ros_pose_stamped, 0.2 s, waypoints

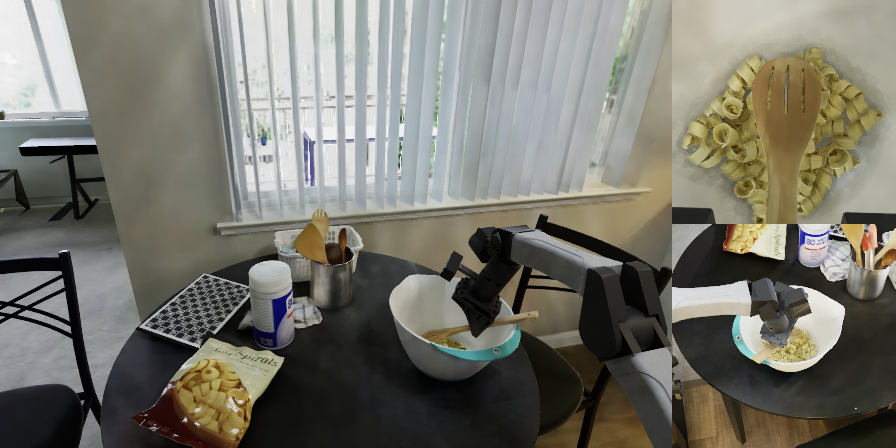R 514 5 126, 25 30 -92, 73 -68 -2, 17. Camera -103 521 723, 88 -25 -41, -27 -96 0
pose: {position: {x: 0.5144, y: 0.0052, z: 0.1256}, orientation: {x: -0.899, y: -0.391, z: -0.177, w: 0.088}}
gripper: {position: 0.0174}

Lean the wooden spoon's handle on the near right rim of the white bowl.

pose: {position: {x: 0.5162, y: 0.0060, z: 0.1212}, orientation: {x: -0.897, y: -0.395, z: -0.176, w: 0.089}}
gripper: {position: 0.0000}
